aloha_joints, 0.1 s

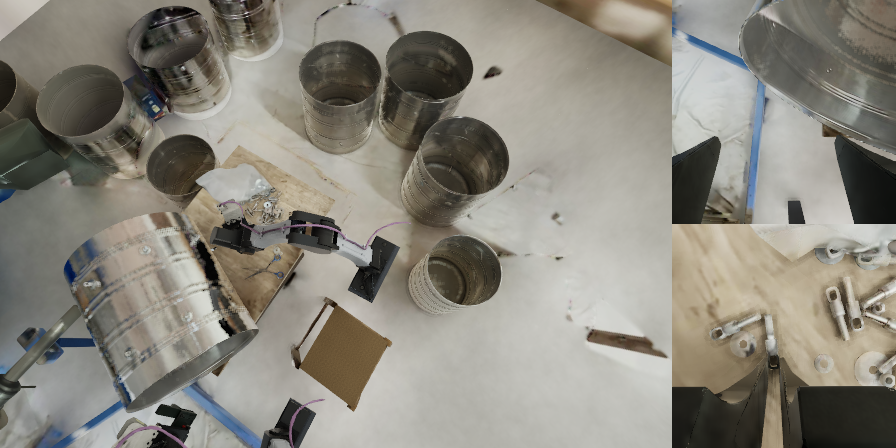R joints 22 125 83 -14 40 45, 494 -205 19, 64 -43 -64, -57 -82 -2, 9. L joints 16 58 75 -51 14 10, 275 352 305, 83 -2 -56, -2 -100 0, 87. Camera -9 -16 1324, 14 -27 -95, -88 -48 0
[0.273, 1.018, 1.304, -0.897, 0.241, 0.167, 1.00, 0.385, 2.184, 1.447, -0.239, 0.691, 0.782, 0.10]

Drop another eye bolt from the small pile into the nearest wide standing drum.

[0.273, 1.018, 1.304, -0.897, 0.241, 0.167, 1.00, 0.386, 2.113, 1.442, -0.238, 0.690, 0.780, 0.00]
